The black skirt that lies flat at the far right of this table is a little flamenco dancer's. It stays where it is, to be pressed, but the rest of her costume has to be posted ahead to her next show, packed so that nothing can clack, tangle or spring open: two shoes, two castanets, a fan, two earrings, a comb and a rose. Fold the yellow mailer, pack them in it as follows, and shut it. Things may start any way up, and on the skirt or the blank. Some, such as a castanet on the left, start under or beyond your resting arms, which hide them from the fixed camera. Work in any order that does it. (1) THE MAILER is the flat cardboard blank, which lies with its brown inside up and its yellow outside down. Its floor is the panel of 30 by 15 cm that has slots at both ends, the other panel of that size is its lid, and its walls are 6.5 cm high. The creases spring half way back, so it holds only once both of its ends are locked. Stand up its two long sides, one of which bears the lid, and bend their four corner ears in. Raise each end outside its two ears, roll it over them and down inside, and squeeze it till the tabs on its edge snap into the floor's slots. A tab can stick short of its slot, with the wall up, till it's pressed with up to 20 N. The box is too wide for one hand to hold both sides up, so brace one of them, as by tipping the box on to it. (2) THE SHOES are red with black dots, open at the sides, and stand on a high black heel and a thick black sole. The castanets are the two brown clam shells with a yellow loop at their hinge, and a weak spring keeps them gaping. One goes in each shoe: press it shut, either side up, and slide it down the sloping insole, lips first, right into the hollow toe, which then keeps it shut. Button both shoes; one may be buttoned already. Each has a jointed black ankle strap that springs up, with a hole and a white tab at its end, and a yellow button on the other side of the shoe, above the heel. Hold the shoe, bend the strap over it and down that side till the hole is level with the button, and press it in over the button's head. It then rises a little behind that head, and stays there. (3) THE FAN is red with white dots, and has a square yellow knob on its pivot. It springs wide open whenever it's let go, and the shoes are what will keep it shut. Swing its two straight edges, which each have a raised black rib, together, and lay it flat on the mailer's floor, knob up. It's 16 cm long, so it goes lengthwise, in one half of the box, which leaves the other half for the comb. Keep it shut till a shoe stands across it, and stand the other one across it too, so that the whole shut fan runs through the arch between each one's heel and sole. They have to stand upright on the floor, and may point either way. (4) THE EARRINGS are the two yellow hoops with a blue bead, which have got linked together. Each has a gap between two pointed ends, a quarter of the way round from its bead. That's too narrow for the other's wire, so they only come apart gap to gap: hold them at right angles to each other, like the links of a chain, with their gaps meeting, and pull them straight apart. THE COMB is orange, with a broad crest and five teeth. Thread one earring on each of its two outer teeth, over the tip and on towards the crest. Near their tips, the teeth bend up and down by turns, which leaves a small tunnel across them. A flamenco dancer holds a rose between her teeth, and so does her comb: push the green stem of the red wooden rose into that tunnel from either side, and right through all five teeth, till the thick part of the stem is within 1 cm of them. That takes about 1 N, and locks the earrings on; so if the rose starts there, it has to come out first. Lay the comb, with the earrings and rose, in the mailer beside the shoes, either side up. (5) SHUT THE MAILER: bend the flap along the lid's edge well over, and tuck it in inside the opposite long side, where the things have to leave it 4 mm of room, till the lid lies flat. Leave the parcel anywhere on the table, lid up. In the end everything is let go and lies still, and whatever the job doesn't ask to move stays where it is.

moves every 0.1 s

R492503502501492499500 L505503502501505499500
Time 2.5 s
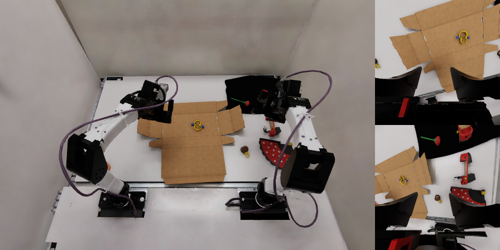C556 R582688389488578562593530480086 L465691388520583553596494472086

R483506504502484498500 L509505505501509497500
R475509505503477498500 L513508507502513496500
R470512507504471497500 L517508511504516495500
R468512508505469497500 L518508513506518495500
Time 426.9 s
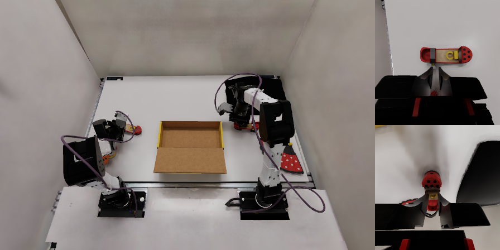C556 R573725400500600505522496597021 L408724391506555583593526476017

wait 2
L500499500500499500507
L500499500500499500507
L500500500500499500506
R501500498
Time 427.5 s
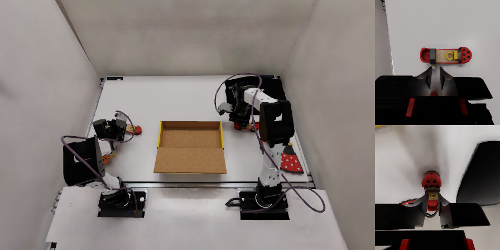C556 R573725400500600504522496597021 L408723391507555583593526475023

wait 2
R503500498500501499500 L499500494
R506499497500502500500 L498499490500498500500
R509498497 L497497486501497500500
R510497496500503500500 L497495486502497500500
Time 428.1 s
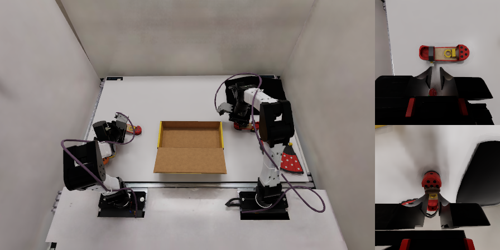C556 R573725400500600504522496597021 L408723389506554584593527476023

R509497496 L497491486504497501500
R509497496 L496488487505497501500
R508497496 L496490491504497501500
R508498496 L495495495502497500500
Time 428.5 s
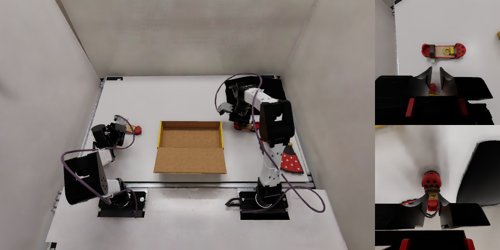C556 R573725400499600504522496597021 L409719386505549587593530478023

R508498496 L496501498
R508498496500502499514 L496505497
R508498496 L496505497
R507498496500501499496 L496504498
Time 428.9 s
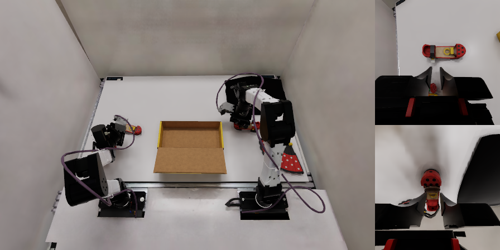C556 R575725400499600504524497597032 L409718386505548587593530478023

R503497497500500499488 L496504498
R499495499501499499491 L496504498
R499495501 L495504498
R499495501 L496504498
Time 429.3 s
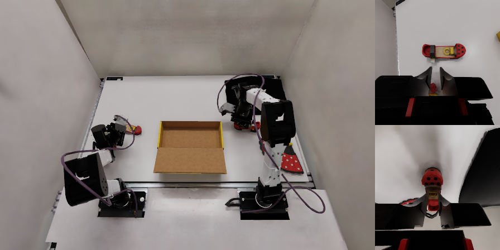C556 R575725399499600503525498597022 L409718386505548587593530478023

R498495501 L496504498
R499495501502499499506 L495504498
R499495501502499499506 L495504498
R498495501502499499505 L496504498
R498495500 L496504498
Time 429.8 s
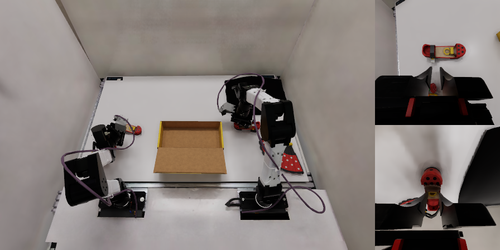C556 R575725399500600503525497597028 L409718385505548587593530478023

R498495500 L496504498
R498495500 L495504498
R496492500 L496504498
R495489500503498500500 L496504498
R494486501504498500500 L496504498
R494483501505498501500 L496504498
R494485502504498501500 L496504498
R493489501503498501508 L496504498
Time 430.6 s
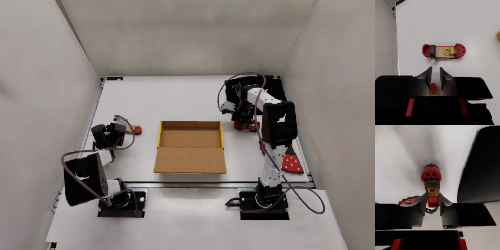C556 R576722400500600506525494597028 L409718385504548587593530478023

R493493501502498500508 L496504498
R492494500501498500514 L497504498
R492494500502498500509 L498504499
R492494501502498500506 L499503499
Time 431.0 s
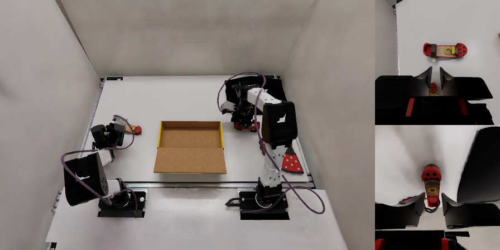C556 R575722400500600506525494597043 L408718385503549587593530480023

R493494501 L499503499
R491495502502497501500 L499502499
R488496502502497501500
R486497503501496501500
R484497503501496501500
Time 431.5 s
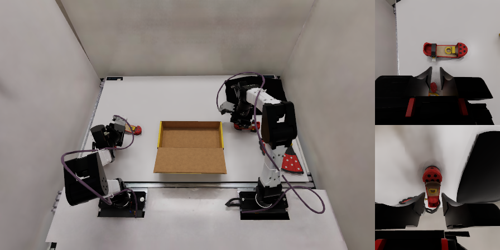C556 R574722400500600506524494597043 L408719385503549587593529480023

R486497504501496501500
R489497504501497501500
R491497504
R492497504
R492497504
R492497504
R492497504
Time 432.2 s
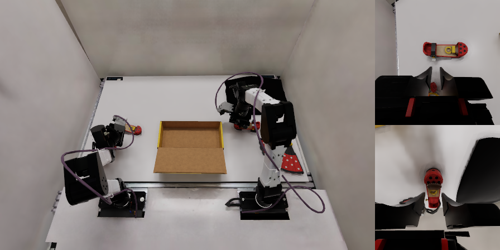C556 R573722399500600506522494597043 L408719385503550587594529480023

R492497504
R494498504
R497500502
hold
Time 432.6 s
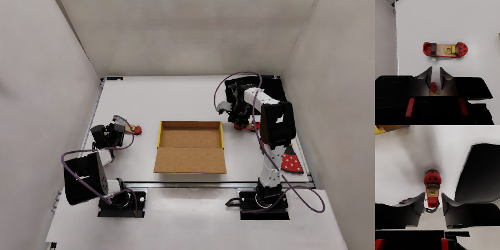C556 R571721400500600507521493598043 L408719385503550587594529480023

hold
R497502501
R494503502500498500500
R491504503
R490505504500497500500
R492505503
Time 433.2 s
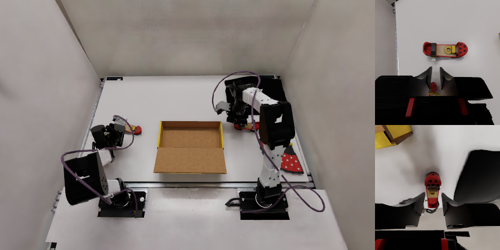C556 R569721401499600508519492598043 L408719385503550587594529480023

R493507503
R493508503499498499500
R494508503
R496507503
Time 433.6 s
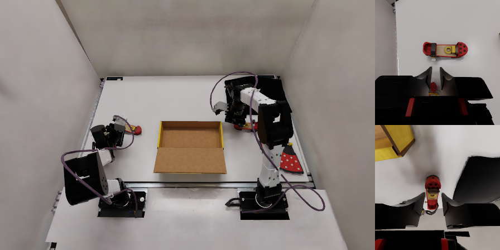C556 R567722401499600508517493598043 L408719385503550587594529480023

R499506502
R500505502
R500505502
R500505502
R500505502
R500505502
R500505502
